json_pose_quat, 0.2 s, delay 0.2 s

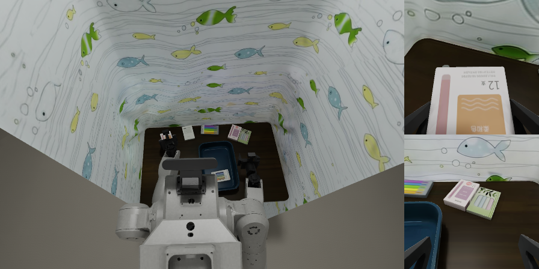R 423 -341 157, 93 0 -36, 1 -100 1, 89. L 592 187 92, 77 28 -58, 33 -94 -1, 76. Camera -90 -28 1421, 47 -2 -88, -3 -100 1
{"right": {"position": [0.423, -0.341, 0.157], "rotation": [0.001, 0.824, 0.004, 0.567], "gripper": 0.089}, "left": {"position": [0.592, 0.187, 0.092], "rotation": [0.083, -0.876, -0.147, -0.452], "gripper": 0.076}}

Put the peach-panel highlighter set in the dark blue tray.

{"right": {"position": [0.423, -0.341, 0.158]}, "left": {"position": [0.573, 0.139, 0.101], "rotation": [0.047, -0.884, -0.084, -0.457], "gripper": 0.058}}
